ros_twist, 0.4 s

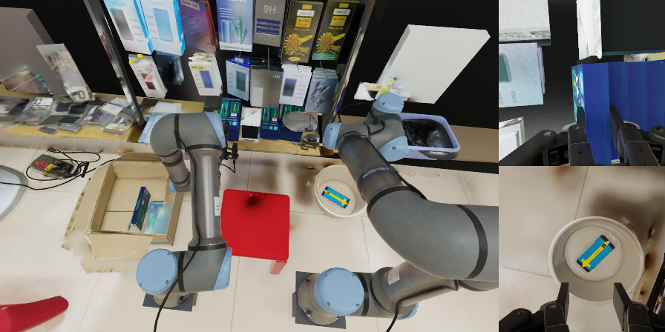R 479 -361 443, 0 0 -100, 97 25 0, 42. L 711 163 295, 98 -14 -14, -14 2 -99, 23. Camera -127 3 1320, 52 3 -85, 10 -99 3

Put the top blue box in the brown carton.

right_twist: {linear: {x: 0.000, y: 0.000, z: 0.000}, angular: {x: 0.00, y: 0.00, z: 0.00}}
right_gripper: {position: 0.042}
left_twist: {linear: {x: 0.000, y: 0.000, z: 0.003}, angular: {x: 0.00, y: 0.00, z: 0.00}}
left_gripper: {position: 0.000}
